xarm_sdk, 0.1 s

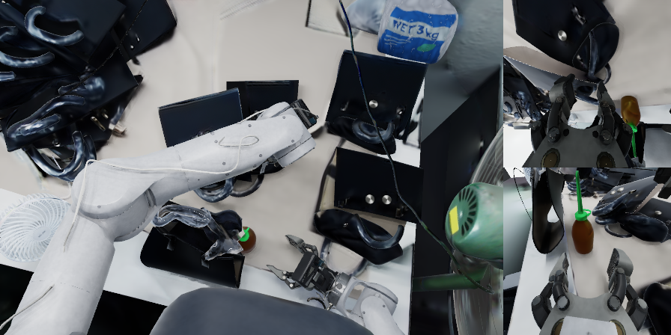R 306 -20 84, 30 93 -20, 95 -30 0, 77. L 529 75 143, 22 19 -96, -59 -75 -28, 38. Camera 189 14 1028, 31 8 -95, 26 -96 0
right.set_servo_cartesian([305.7, -20.3, 84.3, -179.2, -78.7, 71.6])
right.set_gripper_position(543)
left.set_servo_cartesian([528.6, 75.2, 143.1, -163.6, -3.0, -39.2])
left.set_gripper_position(271)

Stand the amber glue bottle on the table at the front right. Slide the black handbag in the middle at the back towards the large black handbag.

right.set_servo_cartesian([305.7, -17.2, 81.4, -179.1, -78.5, 73.0])
right.set_gripper_position(533)
left.set_servo_cartesian([530.5, 67.9, 140.9, -162.7, -2.3, -39.7])
left.set_gripper_position(269)
